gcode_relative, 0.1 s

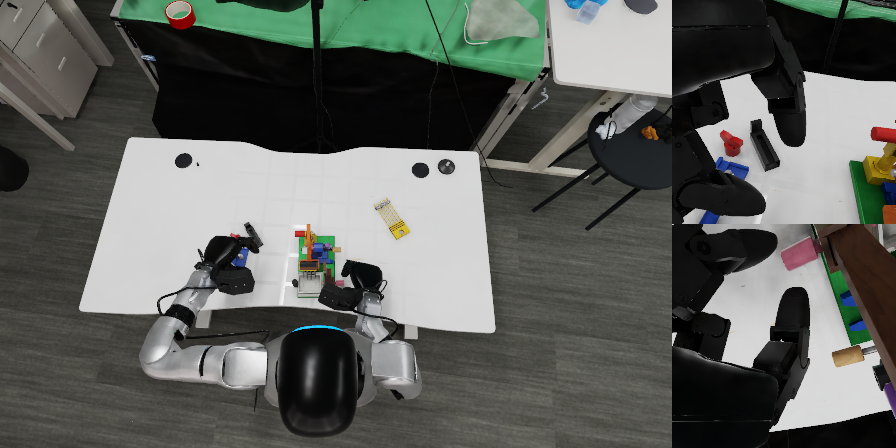R 219 -62 49, 5 36 -93, 99 7 8, 28, tips 4 67 133, 2 104 128, -42 45 65. L 264 194 132, 3 -36 -93, -90 39 -18, 41, tips 12 -59 128, 11 -109 133, -36 -43 61. Camera -3 -33 1091, 36 0 -93, -2 -100 0

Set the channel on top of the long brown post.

T1 G91 G1 X0.0 Y0.0 Z0.0 A0.0 B0.0 C0.0 S34.7
T2 G91 G1 X8.9 Y0.6 Z-10.2 A4.9 B-2.0 C-2.0 S39.0
